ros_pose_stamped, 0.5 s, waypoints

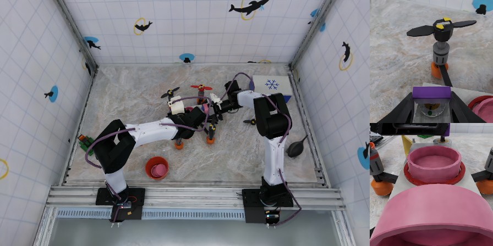R 368 -40 81, -18 94 -28, 98 18 -2, 74. L 348 84 135, 81 31 -50, 36 -93 1, 33. Camera -172 14 950, 49 2 -87, 1 -100 -2
right_pose: {position: {x: 0.3676, y: -0.0398, z: 0.0811}, orientation: {x: -0.515, y: -0.612, z: -0.379, w: 0.466}}
right_gripper: {position: 0.0742}
left_pose: {position: {x: 0.3478, y: 0.0842, z: 0.1345}, orientation: {x: -0.851, y: -0.161, z: -0.493, w: 0.086}}
left_gripper: {position: 0.0331}

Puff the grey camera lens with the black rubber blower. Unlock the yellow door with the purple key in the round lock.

right_pose: {position: {x: 0.3656, y: -0.0374, z: 0.0812}, orientation: {x: -0.514, y: -0.614, z: -0.379, w: 0.464}}
right_gripper: {position: 0.0335}
left_pose: {position: {x: 0.3479, y: 0.0846, z: 0.1322}, orientation: {x: -0.852, y: -0.160, z: -0.491, w: 0.089}}
left_gripper: {position: 0.0546}
